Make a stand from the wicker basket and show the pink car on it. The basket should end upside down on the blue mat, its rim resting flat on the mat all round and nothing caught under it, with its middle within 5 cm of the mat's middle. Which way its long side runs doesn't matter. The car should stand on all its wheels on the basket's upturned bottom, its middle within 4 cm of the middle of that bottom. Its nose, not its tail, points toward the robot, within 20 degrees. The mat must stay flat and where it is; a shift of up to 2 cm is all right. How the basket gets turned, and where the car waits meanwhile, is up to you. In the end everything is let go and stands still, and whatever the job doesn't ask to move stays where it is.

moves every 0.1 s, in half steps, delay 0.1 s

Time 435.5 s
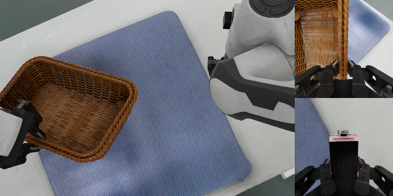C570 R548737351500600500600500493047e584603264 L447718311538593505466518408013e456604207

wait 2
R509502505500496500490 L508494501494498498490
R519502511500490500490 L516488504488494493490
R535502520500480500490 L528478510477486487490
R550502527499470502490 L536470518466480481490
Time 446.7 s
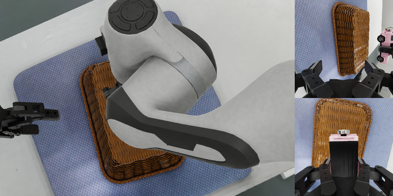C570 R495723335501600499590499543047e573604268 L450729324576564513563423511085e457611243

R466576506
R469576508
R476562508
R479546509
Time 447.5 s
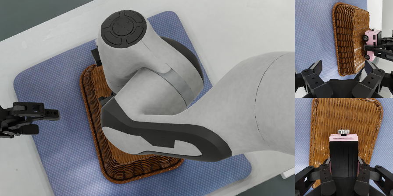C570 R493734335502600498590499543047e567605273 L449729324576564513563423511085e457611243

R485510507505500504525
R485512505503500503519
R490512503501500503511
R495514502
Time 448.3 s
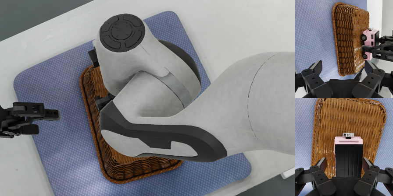C570 R491736336500600500590500543072e565606275 L449729324576564513563423511085e457611243

hold
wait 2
R500476500
R500456500
R500418500
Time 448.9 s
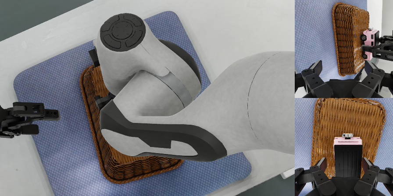C570 R490735336499600500590500543072e566605273 L449729324576564513563423511085e457611243

R503386497
R507380494
R509388493
R510426491
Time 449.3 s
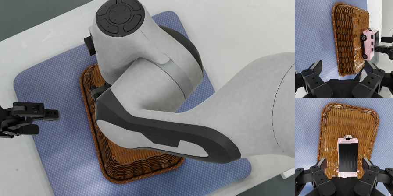C570 R489721337498600501591501542072e571604269 L449729324576564513563423511085e457611243

R512460492
R512484492496500494500
R512494492496500494500
R509496493496500494500
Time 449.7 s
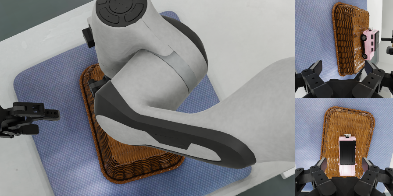C570 R490716337498600501591501542072e574604266 L449729324576564513563423511085e457611243

R508494495
R506494496
R503494499
R502496501
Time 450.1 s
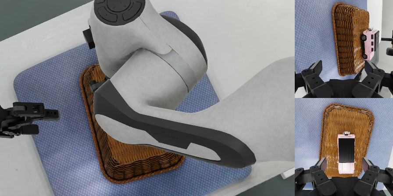C570 R491716336500600500591500542072e574604266 L449729324576564513563423511085e457611243

hold
hold
hold
hold
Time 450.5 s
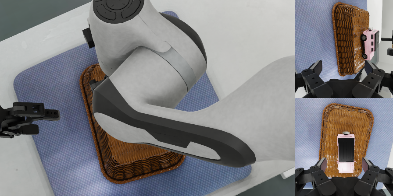C570 R491716336500600500591500542072e574604266 L449729324576564513563423511085e457611243

hold
hold
hold
hold
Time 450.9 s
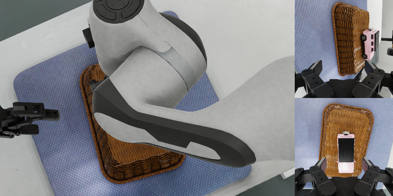C570 R491716336500600500591500542072e574604266 L449729324576564513563423511085e457611243

hold
hold
hold
hold
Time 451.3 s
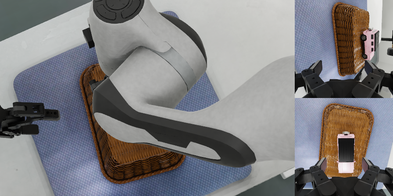C570 R491716336500600500591500542072e574604266 L449729324576564513563423511085e457611243

hold
hold
hold
hold
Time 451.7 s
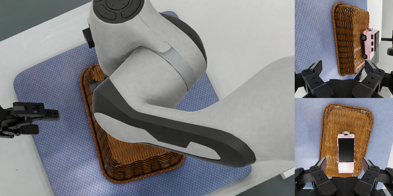C570 R491716336500600500591500542072e574604266 L449729324576564513563423511085e457611243

done
